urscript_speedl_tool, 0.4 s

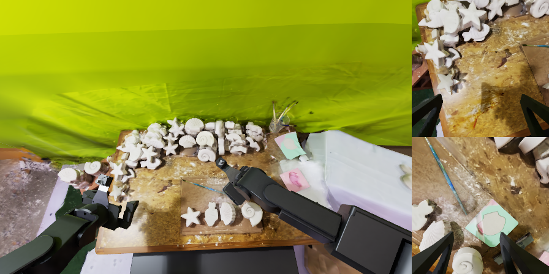R 99 629 169, -10 97 21, 69 -9 72, 60. L -263 577 115, 16 82 55, 96 -1 -27, 99. Base. Camera 727, -1 87 50, 100 1 0

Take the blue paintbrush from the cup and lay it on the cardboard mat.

speedl(in_tool([-0.222, 0.131, -0.109, -0.19, 0.52, 0.77]), a=5) # right
rq_move(27) # right
speedl(in_tool([0.000, 0.000, 0.000, 0.00, 0.00, 0.00]), a=5) # left
rq_move(0) # left
set_base([0.000, 0.000, 0.000])
